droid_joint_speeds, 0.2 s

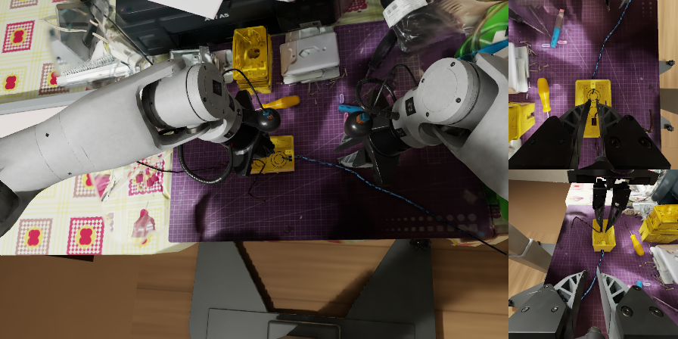R joints -10 -27 -17 -91 39 1 55, 384 -152 101, -5 64 -77, 100 8 0, 20. L joints 22 -63 -1 -89 -28 57 -44, 406 -23 67, 2 -26 -97, -100 -8 0, 14. Camera 152 -203 860, 25 24 -94, 7 -97 -23

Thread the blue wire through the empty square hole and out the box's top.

[0.00, 0.00, 0.00, 0.00, 0.00, 0.00, 0.00, 0.75, 0.18, -0.12, 0.02, 0.15, 0.06, -0.10, 0.18, 0.83]
